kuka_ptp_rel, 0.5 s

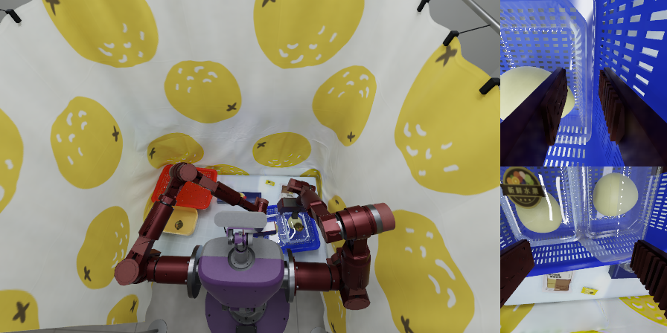R joints 85 104 96 114 -149 -39 -18, 322 -209 205, 8 16 -98, -10 98 16, 73. L joints 147 -111 -143 -91 79 -45 -115, 234 -71 85, 7 -8 -99, -16 98 -9, 23. Camera -116 -42 1310, 54 3 -84, 4 -100 -1

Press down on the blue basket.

R: PTP_REL {A1 0.37, A2 0.86, A3 2.96, A4 1.92, A5 2.73, A6 3.09, A7 -2.54}
R: GRIP(67.8)
L: PTP_REL {A1 0.17, A2 0.00, A3 0.35, A4 -0.17, A5 0.45, A6 0.64, A7 -0.30}
L: GRIP(23.8)
